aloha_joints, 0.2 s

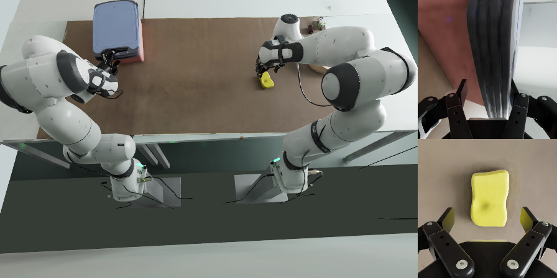R joints 8 -8 1 -145 0 138 -6, 443 -328 62, 0 1 -100, 30 -95 0, 87. L joints -4 -1 15 -151 -136 129 69, 561 461 93, 91 -31 -28, 27 -9 96, 60. Camera -289 23 1041, 36 -2 -93, -4 -100 1
[-0.068, -0.013, 0.269, -2.630, -2.376, 2.252, 1.199, 0.68, 0.139, -0.132, 0.026, -2.524, -0.003, 2.404, -0.112, 0.99]

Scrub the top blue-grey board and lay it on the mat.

[-0.024, -0.021, 0.315, -2.701, -2.331, 2.209, 1.220, 0.68, 0.133, -0.087, 0.029, -2.538, -0.014, 2.461, -0.051, 0.99]
